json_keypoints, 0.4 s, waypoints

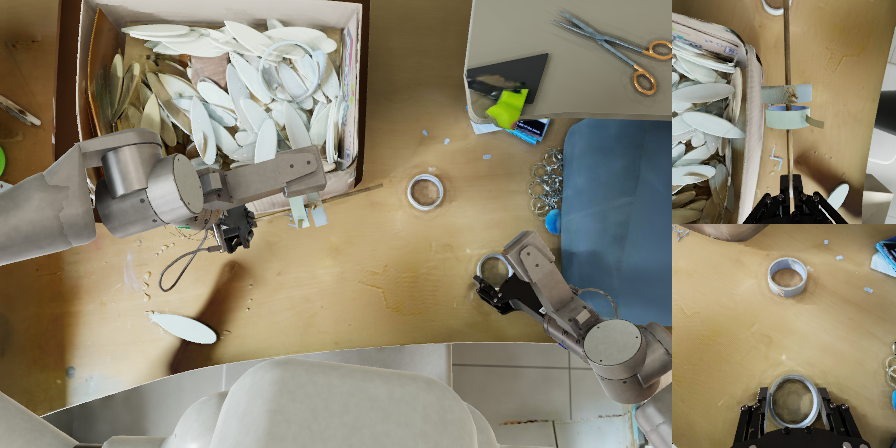R 259 -229 17, 50 42 -76, 64 -77 0, 50. L 292 118 168, 7 -25 -96, -96 -29 0, 4. Camera 106 1 1105, 19 1 -98, 3 -100 0
{"right": {"points": [199.0, -279.0, 108.3, 236.1, -202.2, 16.9, 281.1, -256.0, 16.9]}, "left": {"points": [283.4, 148.2, 283.7, 280.6, 114.3, 168.0, 303.3, 121.1, 167.9]}}

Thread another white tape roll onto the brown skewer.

{"right": {"points": [207.4, -276.5, 141.5, 249.3, -202.0, 53.9, 279.1, -239.2, 49.6]}, "left": {"points": [283.3, 148.1, 283.8, 282.4, 114.7, 168.1, 301.6, 120.5, 168.0]}}
